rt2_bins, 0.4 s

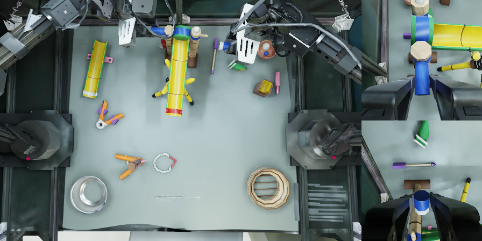R 273 -144 166, 4 26 -97, -99 15 0, 22. L 314 66 184, -5 -66 -75, -99 12 -4, 17. Camera 3 -2 854, 7 0 -100, 0 -100 0

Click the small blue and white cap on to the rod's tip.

0 132 135 131 127 127 128 255 128 128 129 128 128 128 242
